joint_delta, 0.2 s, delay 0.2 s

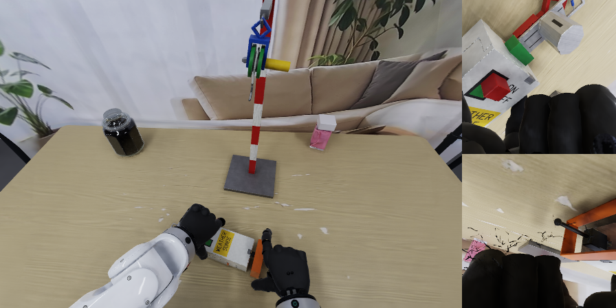R joints -113 -62 50 -112 -95 41 12, 320 -118 44, 34 33 -88, -92 31 -24, 92, tips -33 -80 211, -17 -211 208, -4 -128 129, 4 -129 100, 23 -132 101. L joints 89 -61 -50 -107 99 -3 -29, 389 71 46, 1 -1 -100, 94 -33 1, 68, tips -41 112 201, -23 200 197, -21 139 96, -6 135 87, 10 128 81. Camera 161 -12 621, 68 1 -74, 0 -100 -1

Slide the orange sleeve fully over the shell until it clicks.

R504475508538505487474502t501500500i501501500 L500500500500500500500457t500500500i500500500
